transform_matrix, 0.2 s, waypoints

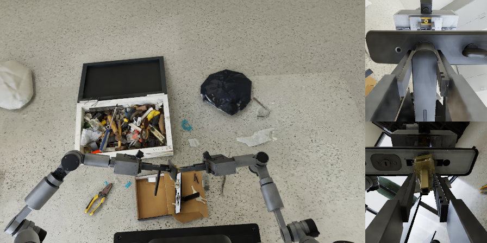R 362 2 382, -13 98 12, 51 17 -84, 18. L 366 69 397, -9 -96 -25, -51 -17 84, 22. Camera 15 8 1428, 46 -1 -89, -5 -100 -1
right matrix: 0.849 0.512 -0.127 0.362 0.045 0.169 0.985 0.002 0.526 -0.842 0.120 0.382; gripper: 0.018
left matrix: 0.857 -0.507 -0.093 0.366 -0.208 -0.174 -0.963 0.069 0.472 0.844 -0.254 0.397; gripper: 0.022

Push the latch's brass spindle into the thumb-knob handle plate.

right matrix: 0.851 0.510 -0.125 0.365 0.045 0.167 0.985 -0.014 0.523 -0.844 0.119 0.382
left matrix: 0.858 -0.505 -0.093 0.365 -0.207 -0.174 -0.963 0.069 0.470 0.846 -0.254 0.396; gripper: 0.000
